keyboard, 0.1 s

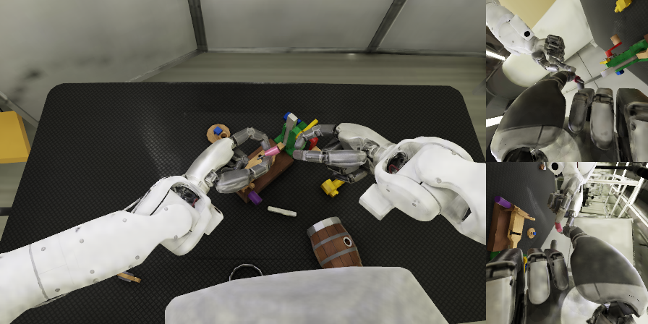R 102 549 281, -93 36 -1, -23 -61 -75, 28, tips -41 -79 199, -37 -111 198, -18 -77 99, 1 -78 93, 19 -85 82. L 49 568 285, 95 26 16, -20 16 97, 12, tips -42 88 192, -42 107 193, -21 74 101, -1 77 95, 18 83 84. Camera 786, 0 91 42, 100 0 0

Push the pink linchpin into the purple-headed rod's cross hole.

R> z2 L> d2 s1 i2 x12
